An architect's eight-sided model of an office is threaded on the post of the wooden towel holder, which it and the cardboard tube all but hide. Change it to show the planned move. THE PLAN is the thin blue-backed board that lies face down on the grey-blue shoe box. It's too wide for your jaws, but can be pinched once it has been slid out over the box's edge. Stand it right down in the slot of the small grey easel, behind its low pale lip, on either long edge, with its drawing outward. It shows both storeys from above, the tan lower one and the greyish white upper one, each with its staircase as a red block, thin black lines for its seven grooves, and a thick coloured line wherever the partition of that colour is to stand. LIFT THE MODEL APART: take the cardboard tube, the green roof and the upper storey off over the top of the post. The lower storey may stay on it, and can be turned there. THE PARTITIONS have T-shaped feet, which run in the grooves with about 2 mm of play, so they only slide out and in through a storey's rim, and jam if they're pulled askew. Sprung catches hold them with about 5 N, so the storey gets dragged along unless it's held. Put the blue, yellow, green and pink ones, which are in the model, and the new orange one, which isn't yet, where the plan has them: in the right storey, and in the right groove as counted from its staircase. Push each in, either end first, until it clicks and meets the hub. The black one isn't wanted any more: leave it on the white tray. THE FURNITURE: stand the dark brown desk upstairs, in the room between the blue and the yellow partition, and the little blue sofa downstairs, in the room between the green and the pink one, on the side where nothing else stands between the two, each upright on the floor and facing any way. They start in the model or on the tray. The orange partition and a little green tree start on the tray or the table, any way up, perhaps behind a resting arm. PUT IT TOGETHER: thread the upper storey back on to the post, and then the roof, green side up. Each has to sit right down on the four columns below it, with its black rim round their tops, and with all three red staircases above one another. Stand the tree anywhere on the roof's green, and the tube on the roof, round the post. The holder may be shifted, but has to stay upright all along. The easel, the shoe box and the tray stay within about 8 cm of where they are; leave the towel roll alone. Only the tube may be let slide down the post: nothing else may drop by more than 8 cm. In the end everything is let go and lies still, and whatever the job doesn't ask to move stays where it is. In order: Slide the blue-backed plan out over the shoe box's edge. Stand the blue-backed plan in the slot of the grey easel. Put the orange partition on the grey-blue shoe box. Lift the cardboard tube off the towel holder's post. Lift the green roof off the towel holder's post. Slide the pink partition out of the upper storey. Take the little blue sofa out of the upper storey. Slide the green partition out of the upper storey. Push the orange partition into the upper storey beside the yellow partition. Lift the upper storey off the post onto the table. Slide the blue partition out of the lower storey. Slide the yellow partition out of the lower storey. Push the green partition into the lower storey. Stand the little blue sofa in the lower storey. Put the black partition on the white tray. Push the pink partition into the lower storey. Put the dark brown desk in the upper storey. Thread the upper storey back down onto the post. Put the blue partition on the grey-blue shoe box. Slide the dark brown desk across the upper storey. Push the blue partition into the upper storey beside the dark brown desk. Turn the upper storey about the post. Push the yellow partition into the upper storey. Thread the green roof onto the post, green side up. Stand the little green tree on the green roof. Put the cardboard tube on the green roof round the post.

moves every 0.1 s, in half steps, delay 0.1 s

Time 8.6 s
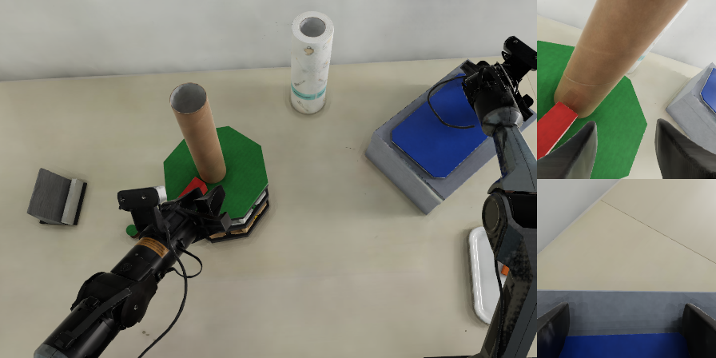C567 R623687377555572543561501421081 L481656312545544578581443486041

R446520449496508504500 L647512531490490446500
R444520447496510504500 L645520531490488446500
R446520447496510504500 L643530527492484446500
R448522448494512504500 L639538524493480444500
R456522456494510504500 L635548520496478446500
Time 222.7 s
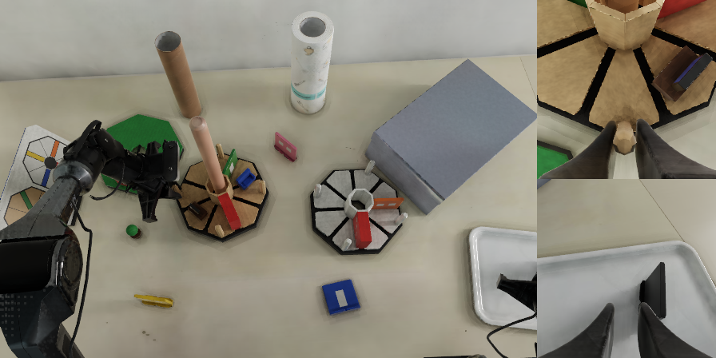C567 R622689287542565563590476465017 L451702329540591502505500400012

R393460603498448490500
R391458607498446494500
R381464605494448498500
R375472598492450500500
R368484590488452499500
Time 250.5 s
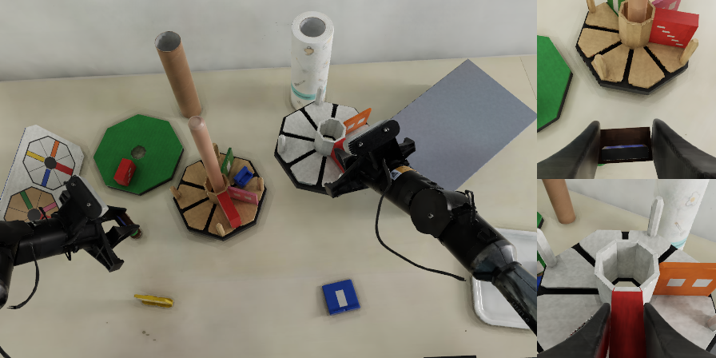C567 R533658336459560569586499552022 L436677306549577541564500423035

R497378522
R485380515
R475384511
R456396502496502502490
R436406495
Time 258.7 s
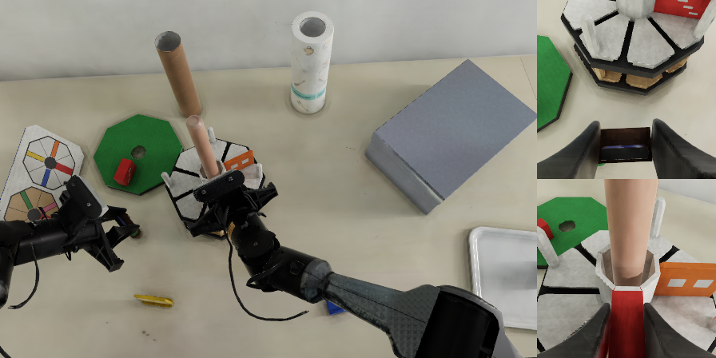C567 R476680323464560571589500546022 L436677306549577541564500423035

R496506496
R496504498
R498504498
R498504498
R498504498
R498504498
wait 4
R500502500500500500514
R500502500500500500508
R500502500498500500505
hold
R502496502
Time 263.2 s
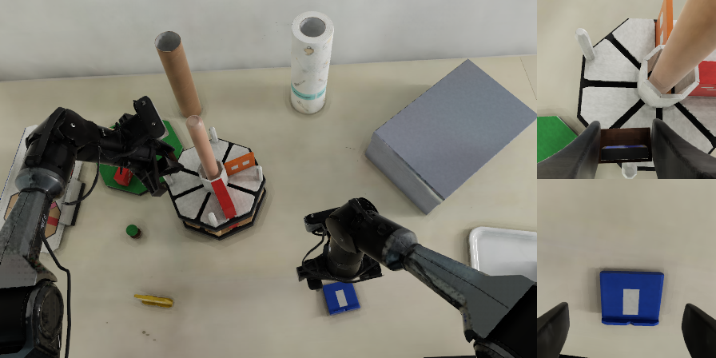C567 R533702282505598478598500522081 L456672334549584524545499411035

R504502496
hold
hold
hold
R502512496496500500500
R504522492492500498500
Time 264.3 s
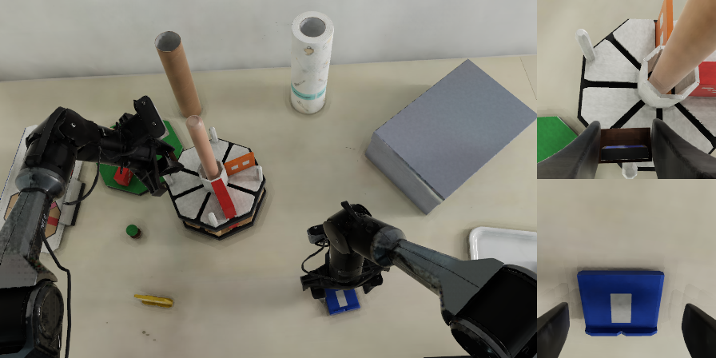C567 R536712277509594468598497521081 L456672334549584524545499411035

R494526498
R492512502502498504460 L504508500
R490500506502498504460 L508514502498500502490
R494500504502498502460 L510536502
R494500506502498502460 L510556502
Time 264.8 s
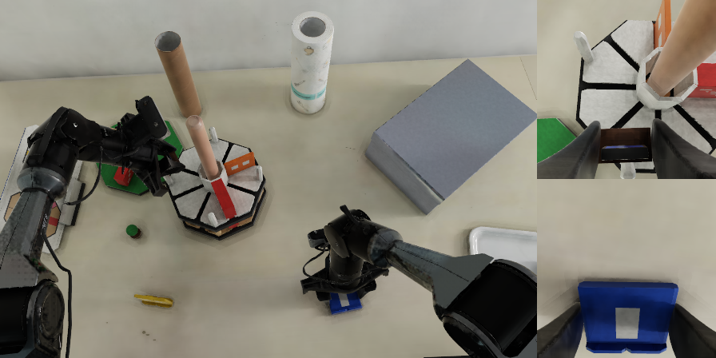C567 R536714276508594468598499520061 L457673334548584524545500411035

R494500506502498502460 L504570502
R494500504502496502460 L502574500
R494490506506496502490 L502562500
R494480506510498504490 L504552500
R496458506518498505490 L504538500
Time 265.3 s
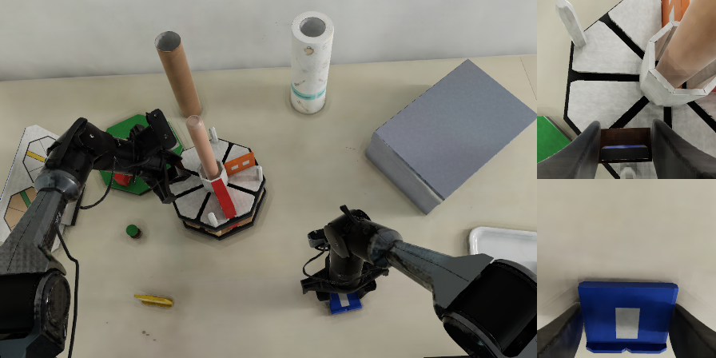C567 R535714277508594468598499520061 L457684335547585523545499411035

R496438506524498507490 L504530500
R496440506524498505490 L502520498
R500450504520498503490 L502516496
R502470500512498501490 L502514496
R502484498506498500490 L502514496
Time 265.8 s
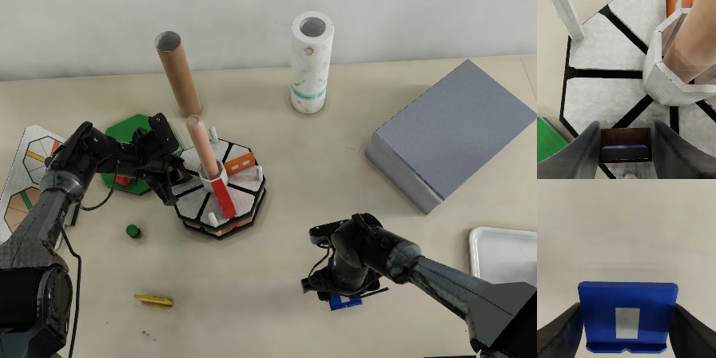C567 R535704278504598480598500520061 L457686335547585524545500411035

R502492498 L502512496
R502494500 L502512496
R500492500 L502510496
R500492500 L502508498
R500494500 L500508498
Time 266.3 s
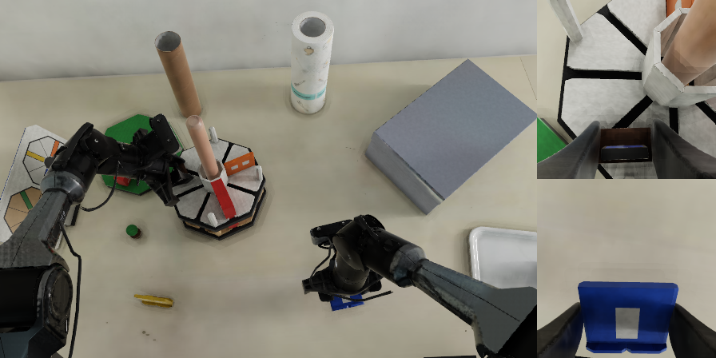C567 R535704277504598481598500521061 L457687335548584524545500411035

L500506496
L500506496
L500506496
L500506498
L500506498
L500506498
L500504498
L500506498
L500504498
L500504498
L500504498
L500504498
L500504498
L500504498
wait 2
L500504498
L500506498
L500506498
L500508498
L500508498498500502514
L500506498498500502511
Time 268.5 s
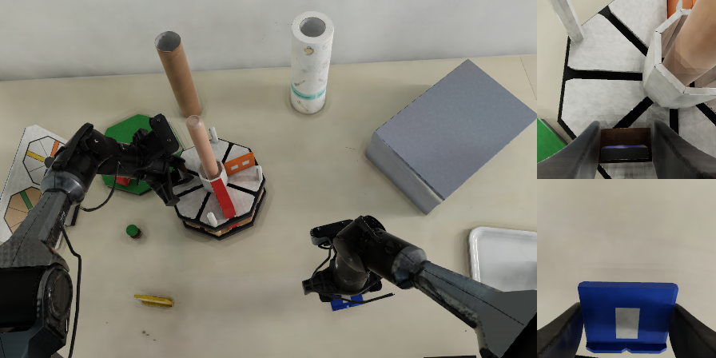C567 R535703277504598482598500521061 L458687335548584524546499411036

L500506498498500502508
L498490504
L498490504
L498490504
L498490504
L498492504
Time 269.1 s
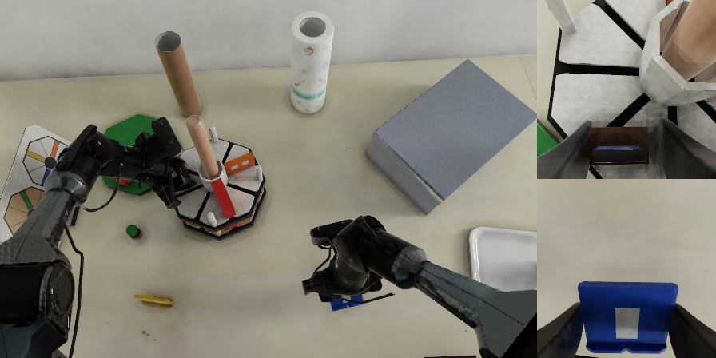C567 R535703277504598482598500521061 L458689334548585522545498411045

R507494520508502506490 L498492504
R512490539517502513490 L498492504
R526478577535504524490 L496486502
R539466612552506534490 L492482500
R548454628564506535490 L484468497
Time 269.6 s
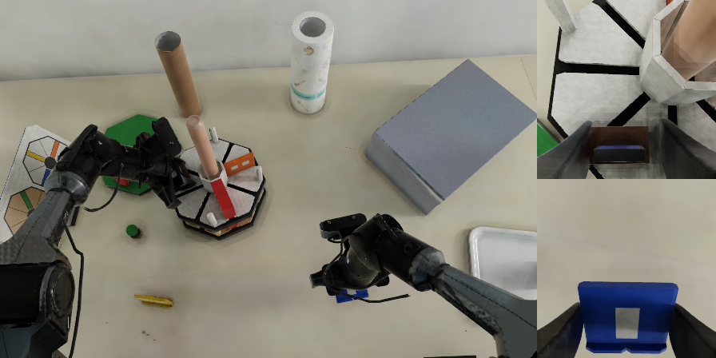C567 R539700285494600495598507518061 L457689334547586522545498411045

R552448631573506533490 L478452493
R550442622575506527490 L471444487502506500482
R551436618577508522490 L467444486502510502482
R549428616579512518490 L471470487502514502492
R549424616579516514490 L479494487502516504493
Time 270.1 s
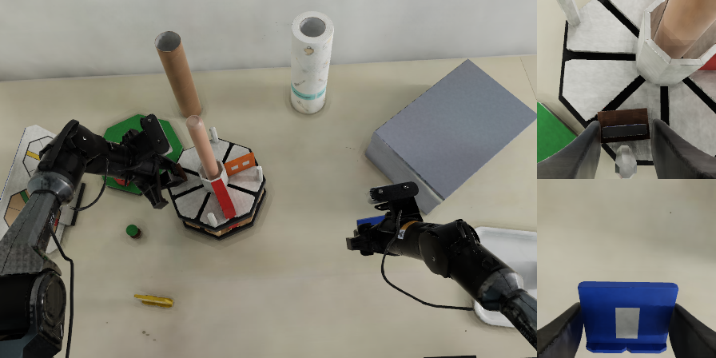C567 R550690308478588543597515520061 L452683332546587519542498409035

R553420621578526508490 L488514493502514502493
R556418625576534503490 L494524498502508500493
R562422629570544497490 L494528500
R572432631563552489490 L496526500
R580450630553564484490 L496510504502500498466
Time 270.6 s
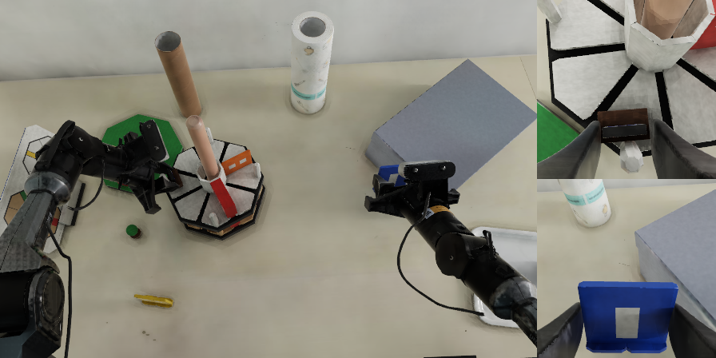C567 R561677331490557582599511505061 L451686330546587517536499407035

R578454630549566482490 L496506502
R577462618545568480490 L496506502
R577472606541570478490 L498506502
R566490581533560479490 L498508504
R555506559527552481490 L496508502
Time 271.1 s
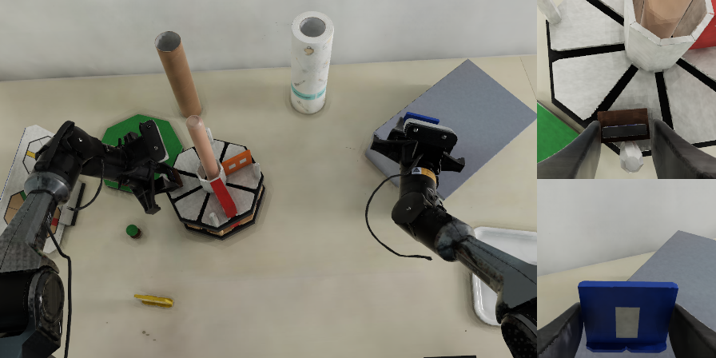C567 R573673354533531589593503464061 L451686330546587517536499407035

R537516532517534487490 L496508502
R521518515510520492490 L498510502
R514508507506510496490 L496510502
R510498504506506498490 L496510502
R508490506506506498490 L498508502
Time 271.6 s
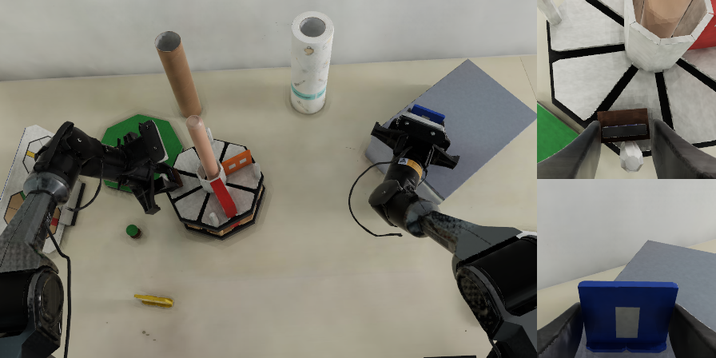C567 R577678357545525585588500453061 L451686330547587517536499407035

R508488506506506496490 L498508502
R508488506506504496490 L498508502
R508490504506504496490 L498508502
R506494502504504496490 L498508502
R504494502 L498508502
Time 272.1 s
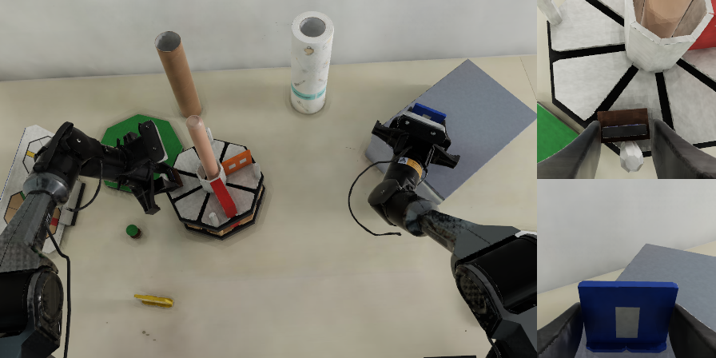C567 R578677358547523585588500452061 L451686330547587517536499407035

R502496502 L498508502
L498508502
L498506502
L498506502
L498508502
L498506500498500500514
L498506500498500500505
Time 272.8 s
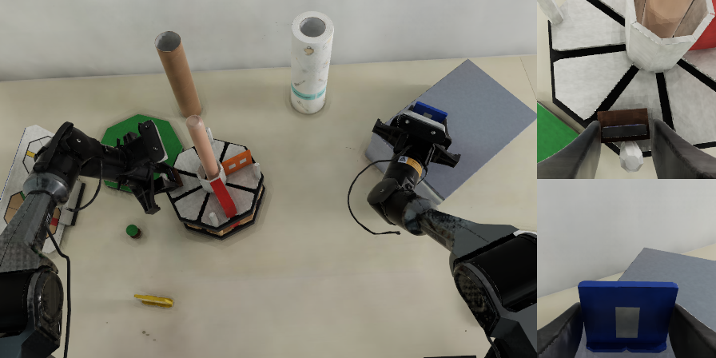C567 R578677358548522585587500451061 L451686331547586518536500407036

L498506500
L502492496
L506480496
L504482496
L504482498
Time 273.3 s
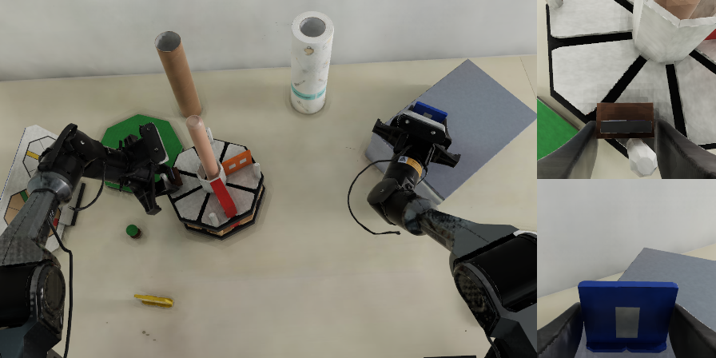C567 R578677358548522585587500451061 L450690331546587517537498407039

L498474498
L492468500
L480454495
L472444491
L466436488504496502500
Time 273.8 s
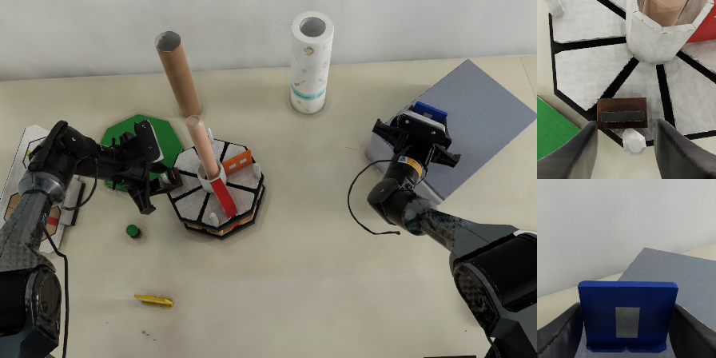C567 R578677358548522585587500451061 L448683330547587517536499407039

L466432488506494502500
L472446491506494502500
L480458493504494500500
L490478498
L496488500
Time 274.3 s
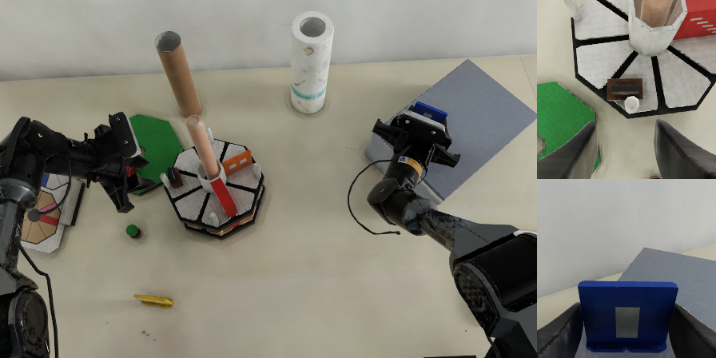C567 R578677358548522585587500451061 L443673328545587521538502407039

L498494502
L498494502
L498494502
L500494502
L500496502
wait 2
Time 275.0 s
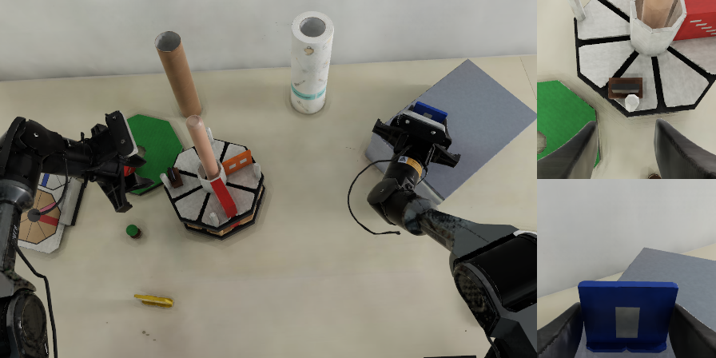C567 R578677358548522585587500451061 L443673328545587521539502408039

hold
L506506504502500500506
L512512507500502498506
L524526511500502494500
L533540514498502492500
L541552516498502490500
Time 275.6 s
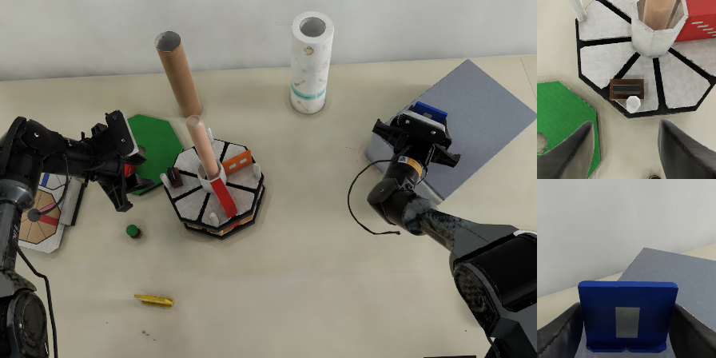C567 R578677358548522585587500451061 L444673329546586522539502408045

L543560514496502492500
L538558512498502494500
L534556512
L532552509
L532552509
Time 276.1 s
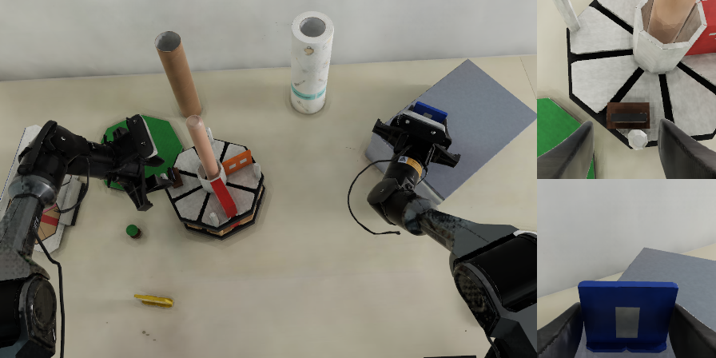C567 R578677358548522585587500451061 L450682332549585522539501408045

L526546505
L522538503
R500508500 L514526499496502498460
R500514500 L508518494496502498460
R500522500 L506518494496502498471
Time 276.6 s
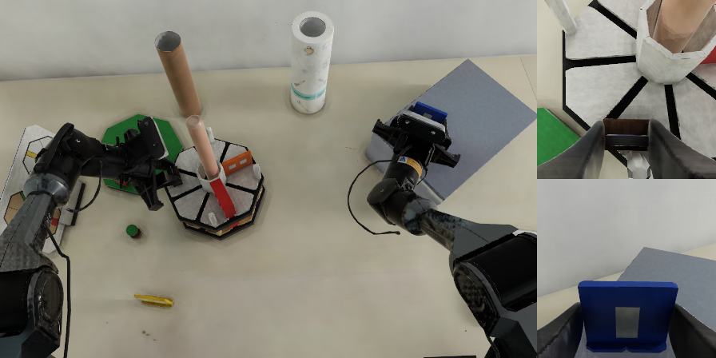C567 R578678358548522585587500451061 L452685333549584522539502408025

R500526500 L504518496496500498476
R498522500 L508516496496498498476
R496516500 L512516499496494498476
R496508500 L516518501496490498490
R496506500 L522518503496486498490
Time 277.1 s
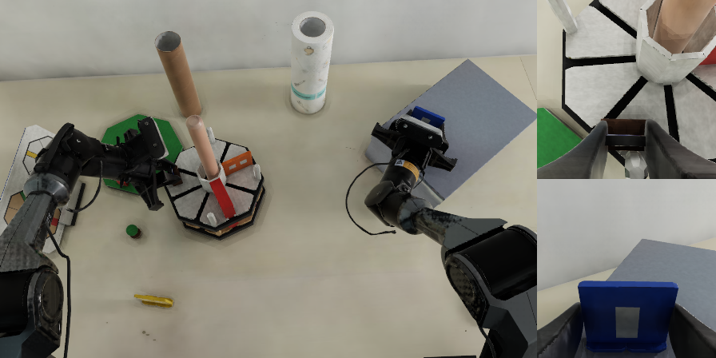C567 R579681358549522584586500450061 L453685333549584523540502408025

R496506500 L520522501496488498490
R496506500 L518524497496492498490
R496506500 L514524495494496498490
R496506500 L512524493
R496506498 L512522493
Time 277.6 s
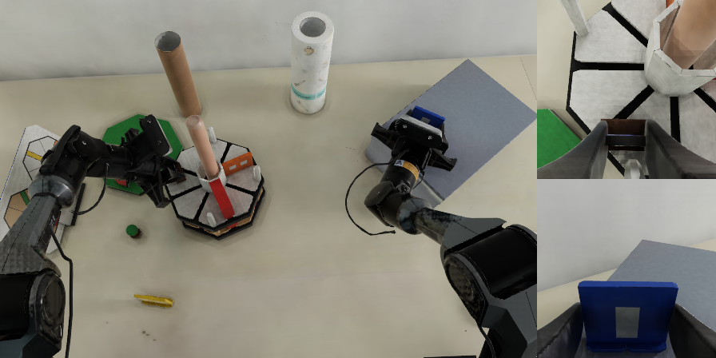C567 R578681358549521585587500450061 L454685334548584526545502411025

R498506498 L510524490
R500504498 L510524490
R500504498 L510522492
R500504498 L508520490
R500504498 L508522490
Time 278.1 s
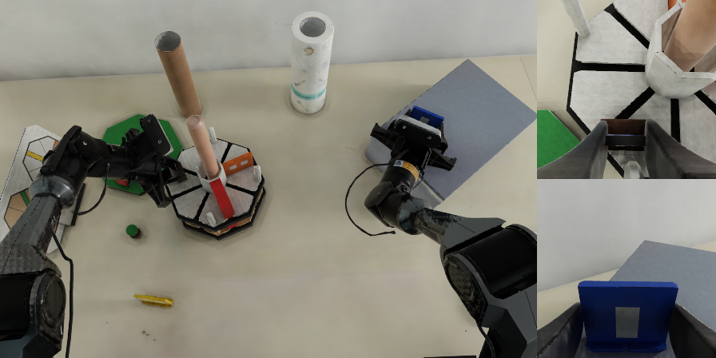C567 R578681358548521585587500451061 L454685335548584527546502411025

R500504498 L508520490
R500504498 L506520490
L506520490
L506520490
L504520490
L504520490
L504520490
L506520490
R500502498498500502522 L506520490
R500502498498500502522 L504520490
R500502500500500500517 L504520490
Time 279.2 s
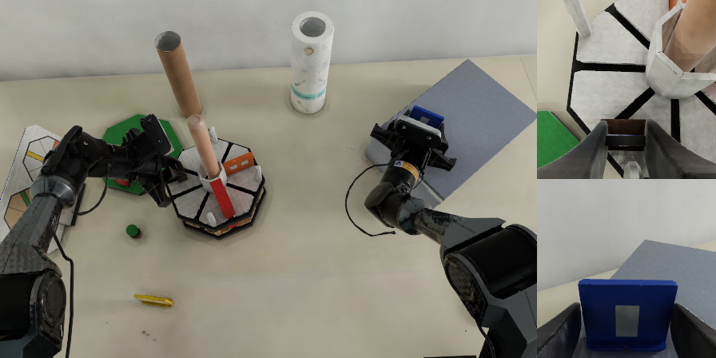C567 R578682358547523585587499451080 L455685335548583527546502411025

R502492504 L504520490
R502490504 L504520490
R502490504 L504520490
R502490504 L504520490
R502490504 L504520490
R500492504 L504520490
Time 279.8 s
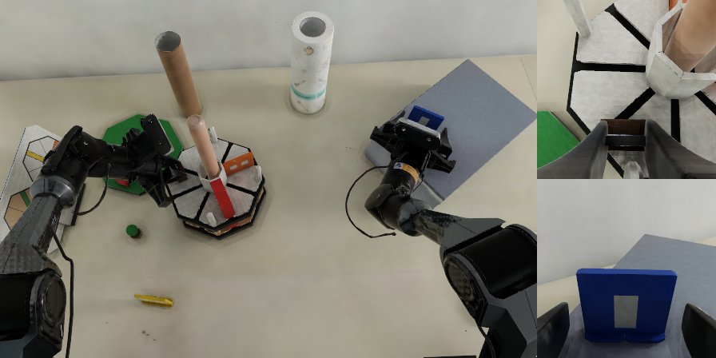C567 R578682358548523585587499451081 L455685335548583527546502411025

R500494502 L506520490
R500496502 L504520490
L504520490
L504520490
R494498492 L504520490
R491496482 L504520490
R480492459498498502500 L504518490
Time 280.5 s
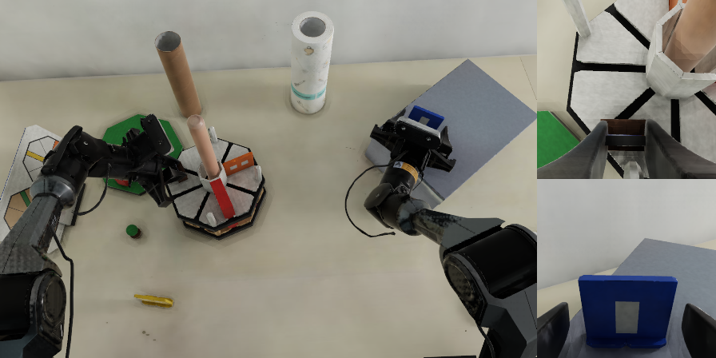C567 R577681358548521585587500451081 L455685335548583527546502411025

R473488437 L504518490
R487478433486490501460 L504516492
R505472442478482499460 L504514492496502500490
R530474459464468496463 L502508496498502500490
R547480472454456492483 L500502498500500500490
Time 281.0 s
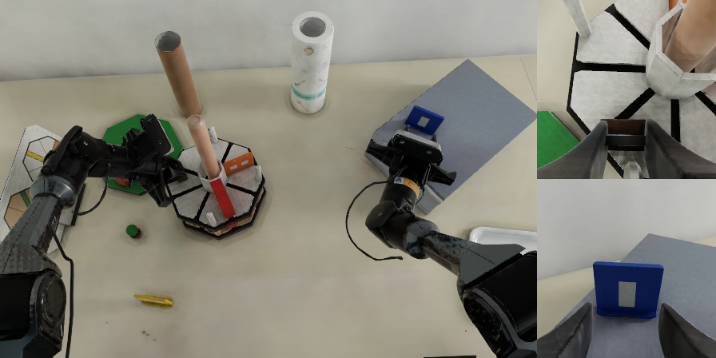C567 R575676347540530587591498459036 L455685335548583527546502411025

R547486480451444488494 L504500498
R537490484451438486500 L506500498
R524494491453434486500 L506502498
R518496499453432486500 L506504498
R514490511457432488500 L504504498
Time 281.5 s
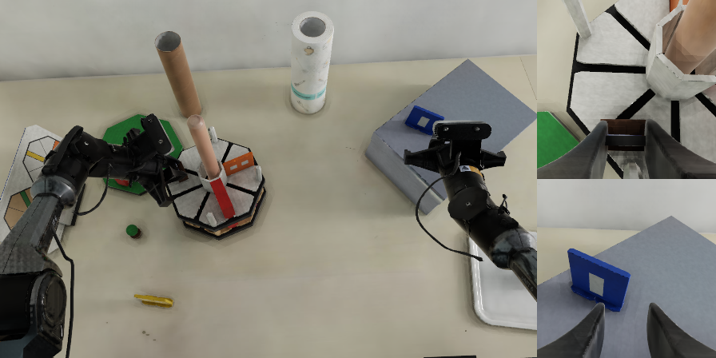C567 R584673347508556582599486500030 L455685335548583527547502412025

R511490515456432490500 L504504498
R507496514458432494500 L504504498
R506506508456432496500 L504504498
R502510498456432498500 L504504498
R498508490458432500500 L502504498
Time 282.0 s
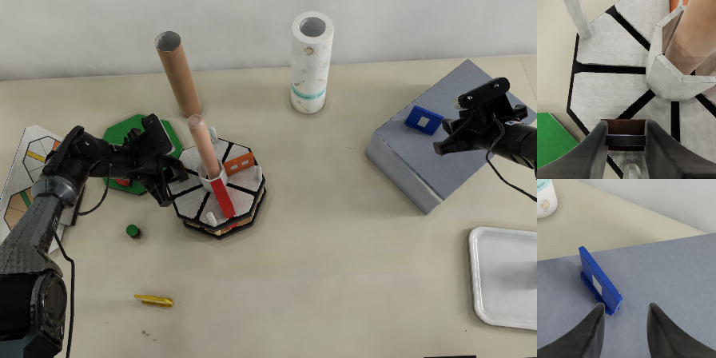C567 R587670353477576561588488547030 L455685335548583527546502411025

R497508482466444502500 L502504496
R497506478474456503500 L502504496
R497506480484474501500 L502504496
R499504484490486502500 L502504498
R501502486494494500500 L502504496
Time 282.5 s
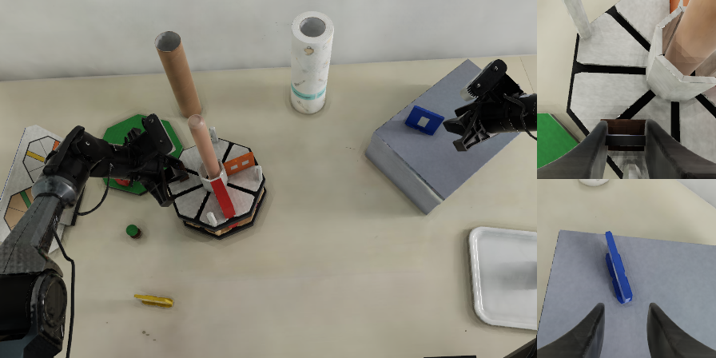C567 R587671353463583541572498569030 L455685335548583527547502412025

R501502488 L500504496
R500500490 L500502498
R500500490 L500504496
R500500492 L500504496
R500500494 L500504498
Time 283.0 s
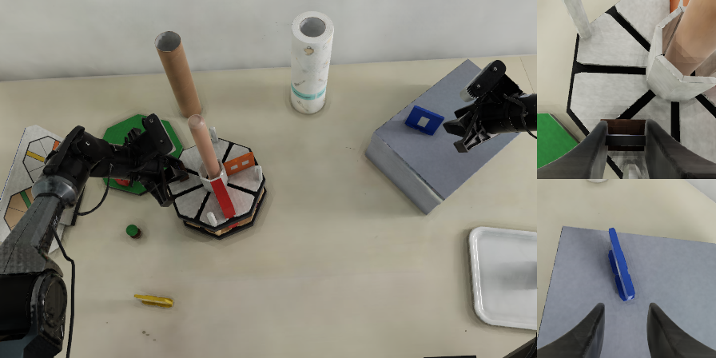C567 R587671352463584540572499570030 L455685335548583528547502412025

L500502496
L500504496
L500504496
L500502498
L500502498
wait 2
R498508504 L500500500
R496518510 L498500502502500500490
R487534519 L498500502502500500514
R479552527 L498500502502500500511
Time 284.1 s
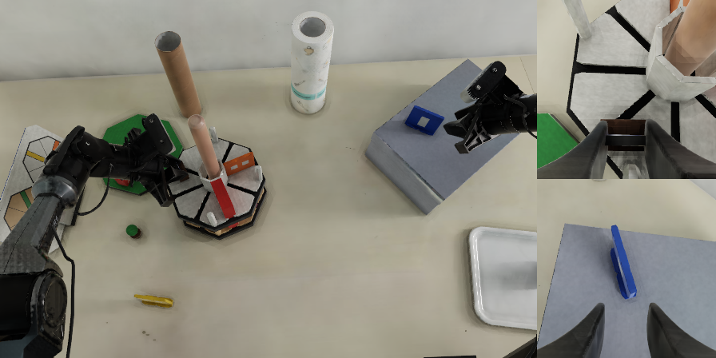C567 R587672352463584539571499570030 L455685335548583528547502412027

R475562531 L498500500500500500508
R471562531
R473550525
R477536519
R483518511502500504470 L494498496
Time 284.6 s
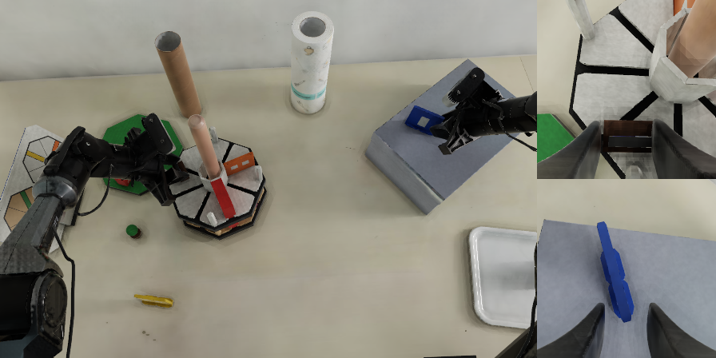C567 R584682356463585538571499570030 L455685336548583529548503412035

R490506506502500504470 L490496494
R492502504500502504486 L481492487498506502500
R492504504 L471490483498510502500
R490504504 L467492478496524504500
R490504504 L465494482496534506500
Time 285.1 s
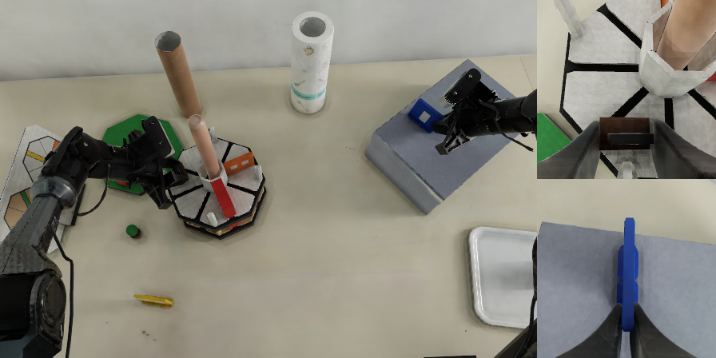C567 R583683357463584539571498571005 L454685332550583523542500409035

R490496504 L472494491498530506500
R490488504 L478496497500520506500
R492470502 L482496503502510504465
R494452504 L482496505502504504465
R494452502 L482496507502500504467
